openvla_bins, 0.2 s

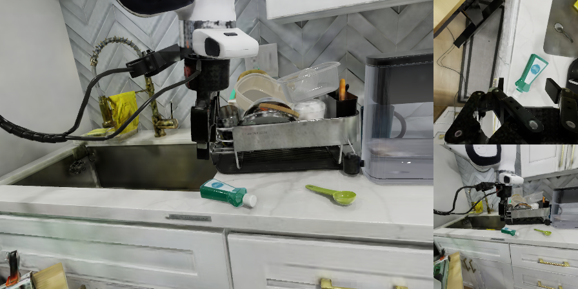R -17 5 514, -1 90 43, 15 -42 89, 69. Camera 312, -13 -94 -32

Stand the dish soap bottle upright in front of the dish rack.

145 134 134 133 145 148 200
